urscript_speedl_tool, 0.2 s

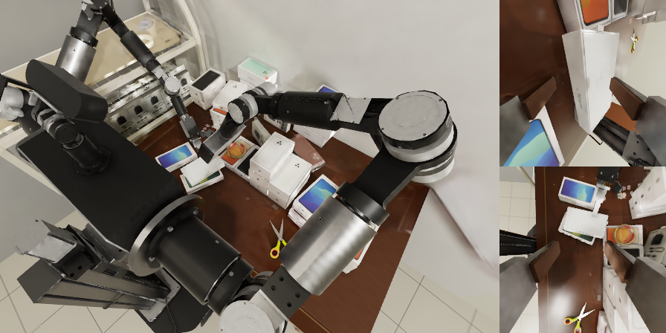R -119 656 469, -33 91 25, 63 1 77, 54. L -208 856 607, 38 69 -62, 34 -73 -60, 67. Camera 918, 0 85 53, 100 0 0

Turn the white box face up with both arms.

speedl(in_tool([0.000, -0.002, -0.005, 0.02, 0.01, -0.03]), a=5) # right
rq_move(65) # right
speedl(in_tool([0.023, 0.017, 0.030, -0.07, 0.35, -0.38]), a=5) # left
rq_move(1) # left
